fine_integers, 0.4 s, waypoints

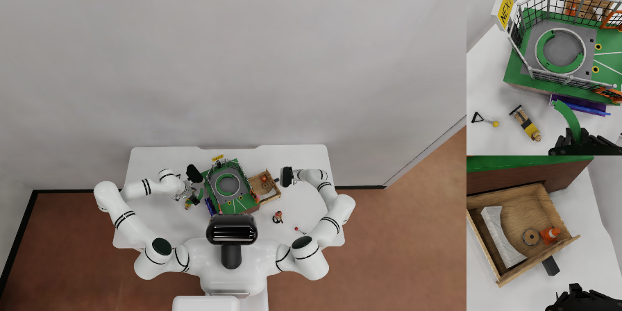R 484 -277 86, 42 26 -87, 91 -5 42, 0. L 308 178 204, 11 -18 -98, -80 -59 2, 16. Camera -129 -25 1441, 48 2 -88, -1 -100 -2
48353,-27718,8610,20626,20853,7534,0,30829,17787,20402,26974,-13593,2709,1615

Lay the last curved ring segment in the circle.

48340,-27727,8592,20630,20857,7524,0,34283,9581,23444,28710,-10097,2886,12
